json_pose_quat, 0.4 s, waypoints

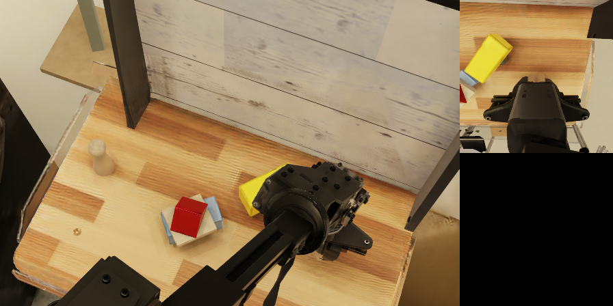R 298 -78 54, 4 -1 -100, 2 -100 2, 24. Camera 61 -79 771, 38 15 -91, 37 -93 0
{"arm": {"position": [0.298, -0.078, 0.054], "rotation": [0.008, 1.000, 0.010, 0.021], "gripper": 0.024}}

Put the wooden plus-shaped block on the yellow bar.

{"arm": {"position": [0.313, -0.039, 0.098], "rotation": [0.001, 1.000, 0.010, 0.002], "gripper": 0.013}}
